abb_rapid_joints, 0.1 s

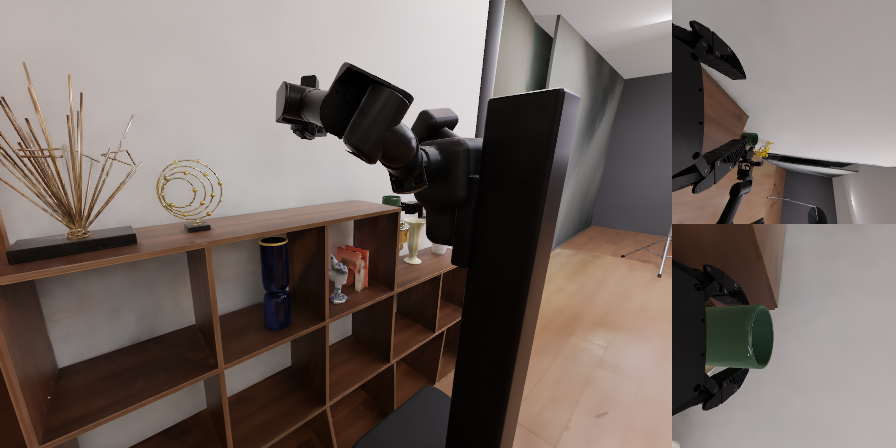R joints 25 -21 -11 -136 -24 17 11, 468 -231 360, 94 33 -3, 33 -94 2, 96. L joints 103 56 133 -133 110 21 -39, 343 247 679, 58 -79 -18, -80 -59 0, 105. Camera -498 862 614, 76 -60 -24, -62 -79 0
T_ROB_R: MoveAbsJ [25.0,-21.2,-11.1,-135.9,-23.9,17.1,11.4], vmax, fine, tool0;
T_ROB_R: g_MoveTo 95.7;
T_ROB_L: MoveAbsJ [103.3,56.0,133.4,-133.5,110.0,20.7,-39.4], vmax, fine, tool0;
T_ROB_L: g_MoveTo 105.2;

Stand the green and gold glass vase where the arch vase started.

T_ROB_R: MoveAbsJ [26.0,-18.5,-5.4,-127.1,-18.9,7.8,11.4], vmax, fine, tool0;
T_ROB_R: g_MoveTo 54.8;
